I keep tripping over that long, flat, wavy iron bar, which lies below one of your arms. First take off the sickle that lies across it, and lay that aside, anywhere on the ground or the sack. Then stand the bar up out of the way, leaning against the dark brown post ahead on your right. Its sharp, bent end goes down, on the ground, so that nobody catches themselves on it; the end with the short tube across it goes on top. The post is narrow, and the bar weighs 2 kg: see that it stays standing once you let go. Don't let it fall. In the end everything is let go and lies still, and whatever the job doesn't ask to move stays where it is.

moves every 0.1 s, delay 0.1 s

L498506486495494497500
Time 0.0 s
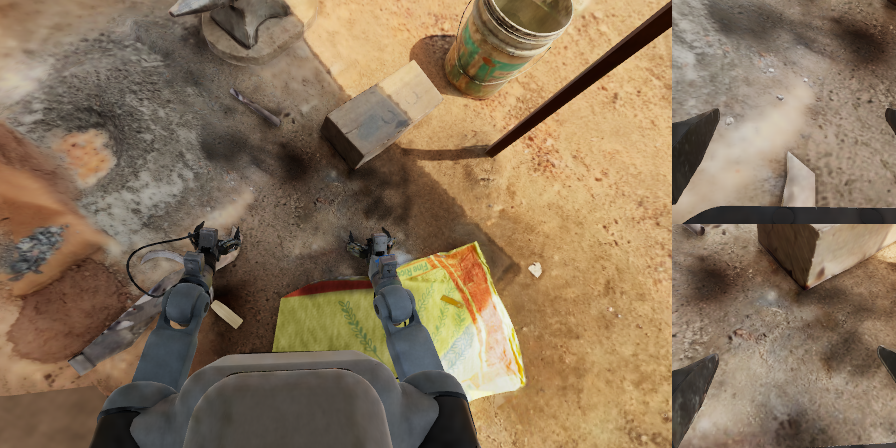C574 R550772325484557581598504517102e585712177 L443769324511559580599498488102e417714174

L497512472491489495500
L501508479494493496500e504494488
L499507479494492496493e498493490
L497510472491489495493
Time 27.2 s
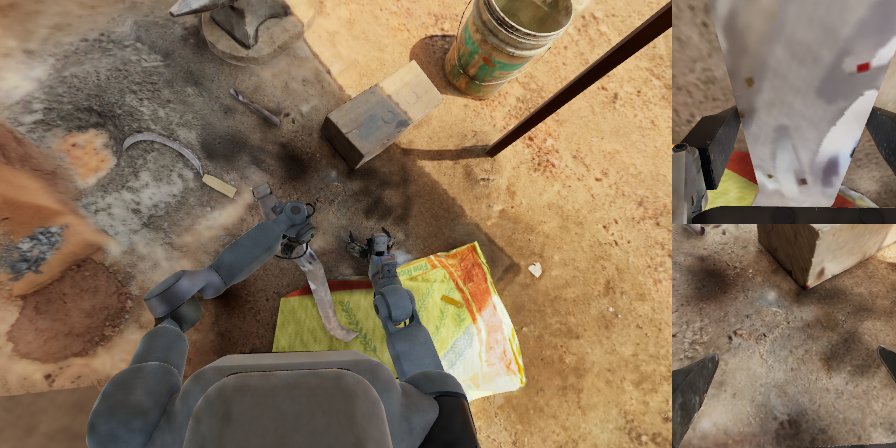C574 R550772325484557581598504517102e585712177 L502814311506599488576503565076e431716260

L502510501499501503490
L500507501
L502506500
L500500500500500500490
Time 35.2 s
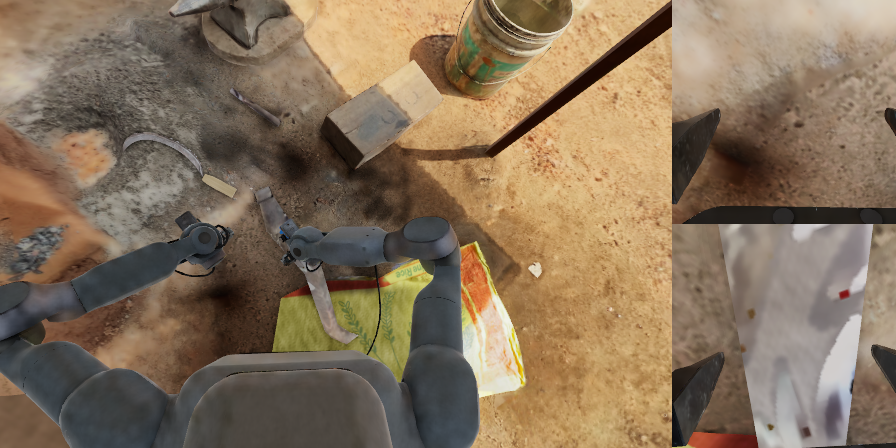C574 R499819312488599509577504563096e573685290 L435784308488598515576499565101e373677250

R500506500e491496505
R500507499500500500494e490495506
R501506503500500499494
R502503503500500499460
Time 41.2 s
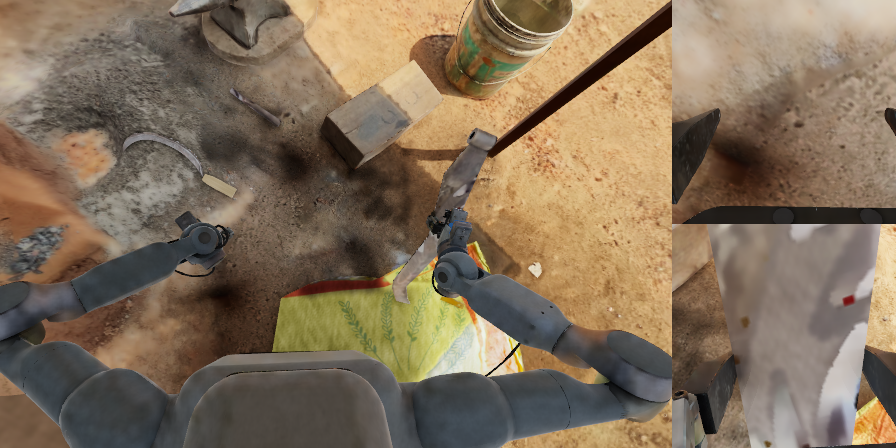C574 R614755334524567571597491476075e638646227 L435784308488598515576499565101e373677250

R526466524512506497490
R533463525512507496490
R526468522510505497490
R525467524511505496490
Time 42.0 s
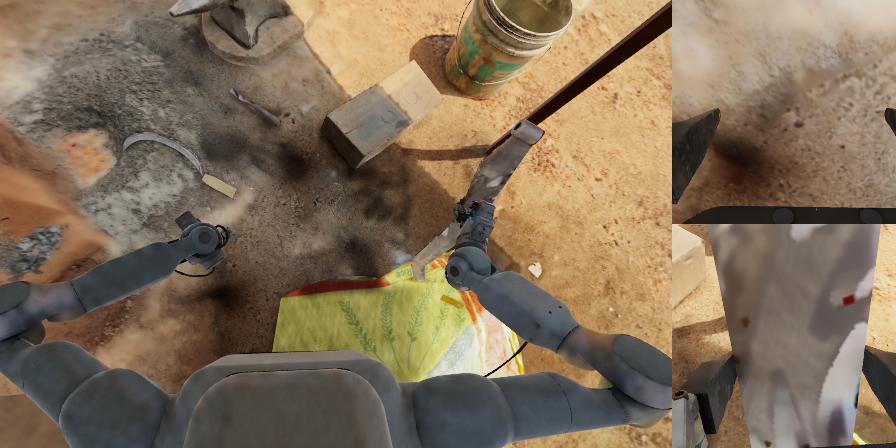C574 R635744341540552575591487460075e638646226 L435784308488598515576499565101e373677250

R525467532511504496490
R532464535512506495490
R526466528511505496490
R523468530511503496490e499508505
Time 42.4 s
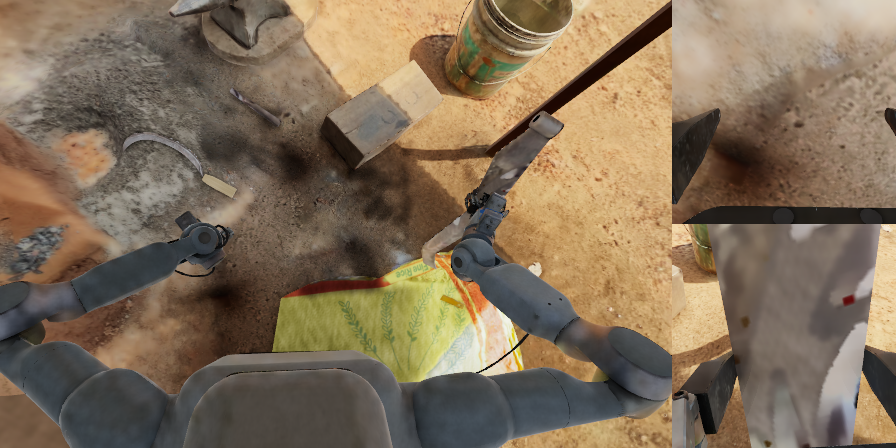C574 R644740347547545576588486454075e637648230 L435784308488598515576499565101e373677250

R524471536510503495490e498511509
R529470539511504495490
R524472528509503496490
R525474528508503497490
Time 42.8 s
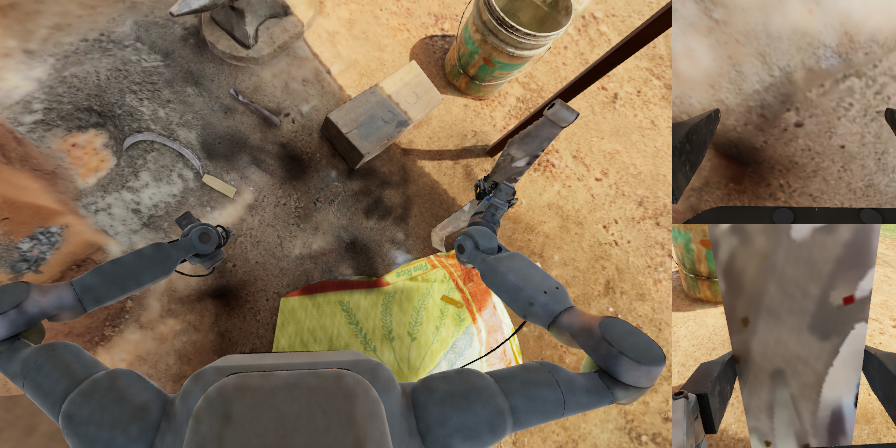C574 R652737356551538577586485451075e636652234 L435784308488598515576499565101e373677250

R525476534508503497490
R526474537509503496490
R521472528509502497490
R520473525508502498490
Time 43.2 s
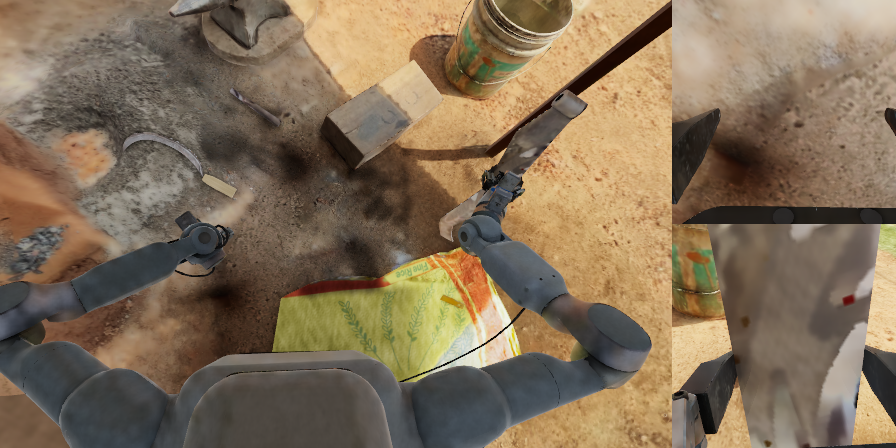C574 R658738364553534577584484449075e634655240 L435784308488598515576499565101e373677250

R518476525507502498490
R516477525507502498490
R515476523507502498490
R513475519507502499490
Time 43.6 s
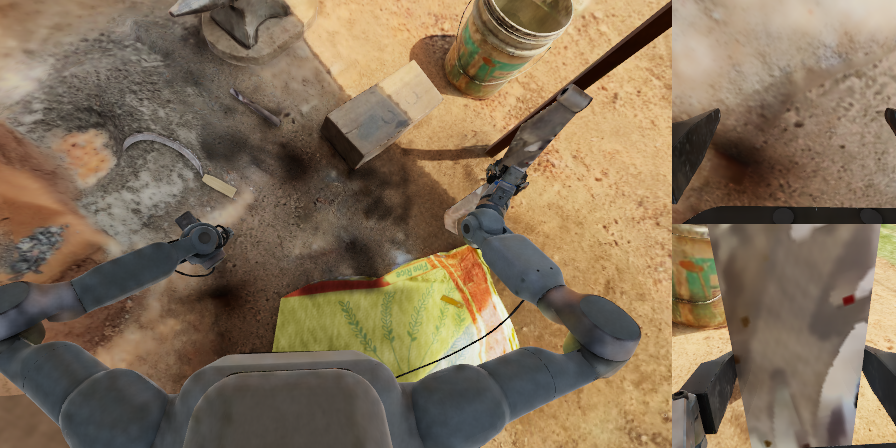C574 R662738370555532577584483448075e633657243 L435784308488598515576499565101e373677250

R512475517506501499490
R511476517506501499490
R511476517506502499490
R511476517506502499490
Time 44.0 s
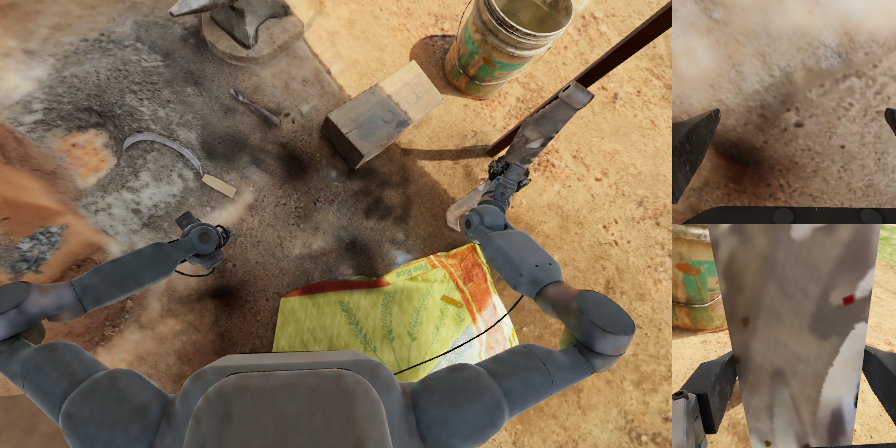C574 R664739372555532577583484447075e632658245 L435784308488598515576499565101e373677250

R511476517506501499490
R510476515506501499490
R509475512506501499490
R507475510506501499490
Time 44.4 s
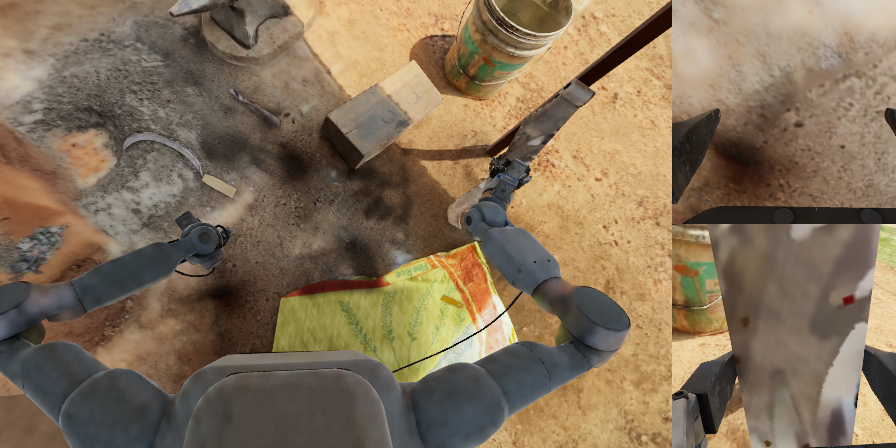C574 R665739374555531577583483447075e632659246 L435784308488598515576499565101e373677250

R506475510506501499490
R507475510506502499490
R507475510506502499490
R505479509505501500490
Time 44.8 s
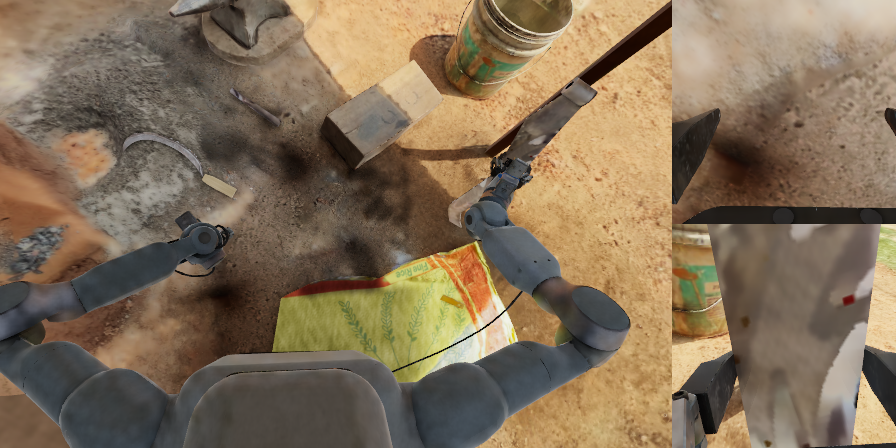C574 R666736375556529578583484446075e632658247 L435784308488598515576499565101e373677250

R502487506503500500490
R501495502
hold
hold
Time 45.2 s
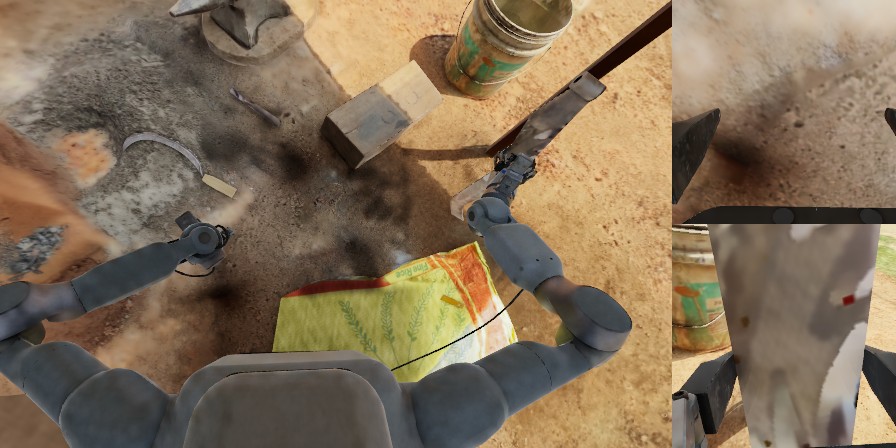C574 R667733377556527578583486446075e631658247 L435784308488598515576499565101e373677250

R505502504
R509505509
R511507510501501499490
R510508509
R506507505
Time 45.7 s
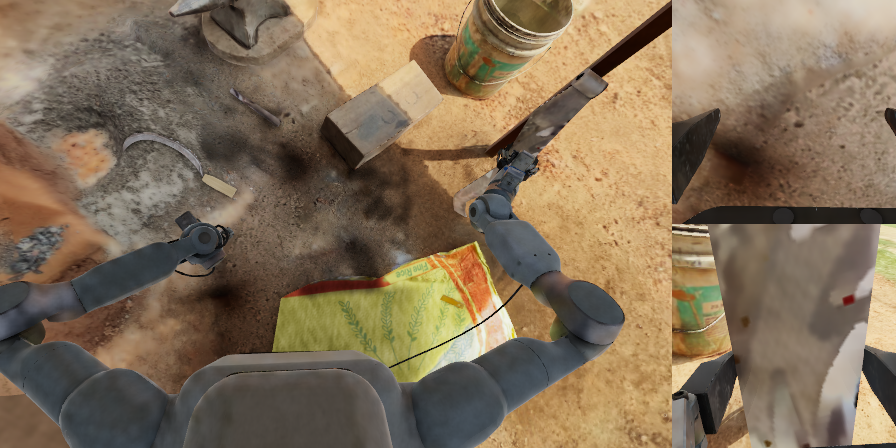C574 R670735381556525579583485445075e630660250 L435784308488598515576499565101e373677250

R505507503
R505507504
R504507504
R503507504
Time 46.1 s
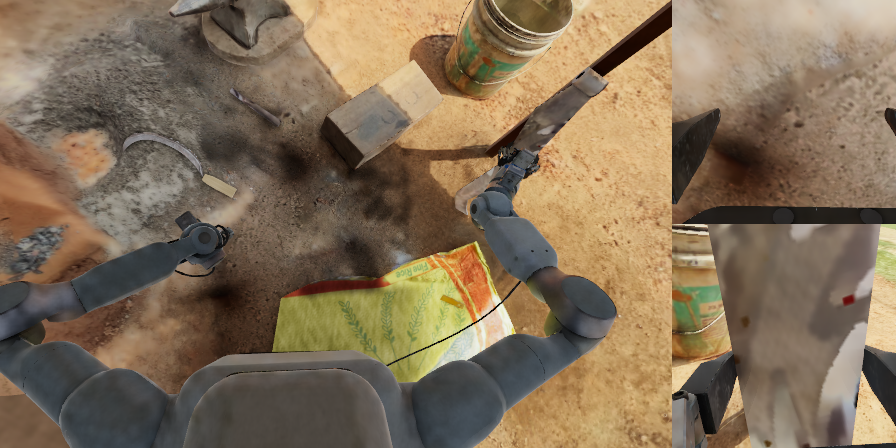C574 R672736383557525579582485445075e629662252 L435784308488598515576499565101e373677250

R502506502
R501507500
R501508499
R501509499
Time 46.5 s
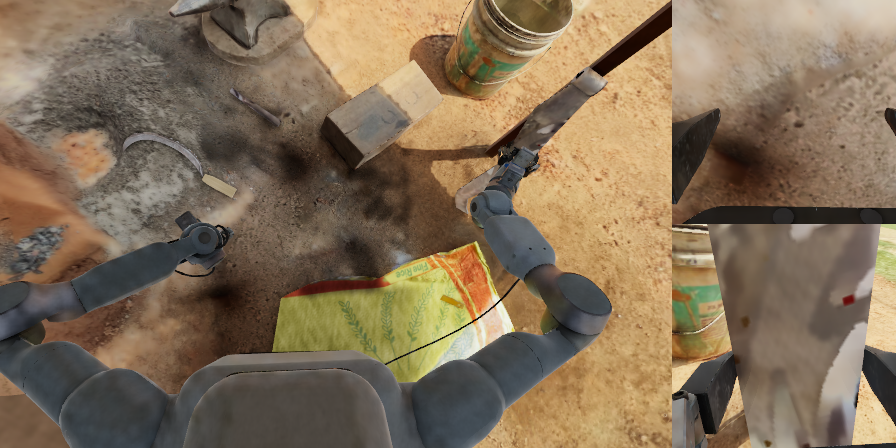C574 R673737384557525579582485445075e628663253 L435784308488598515576499565101e373677250

R501509499
R500507499
R500505498
R500504498
